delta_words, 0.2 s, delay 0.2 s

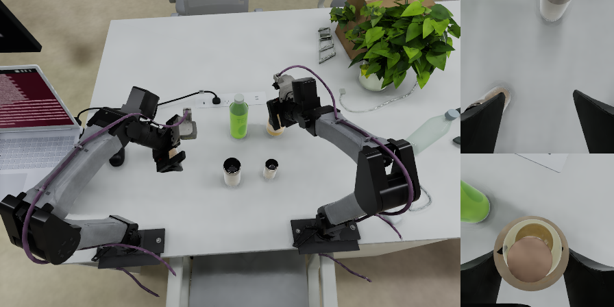R 159 744 536, -35 67 66, 89 1 46, 66. L -164 678 354, 63 77 10, 18 -1 -98, 86. Camera 853, -1 88 47, 100 2 0

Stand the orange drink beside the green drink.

R left 17 down 14 away 6 tipaway 1 ccw 5 close 41 L right 0 tipaway 0 open 1
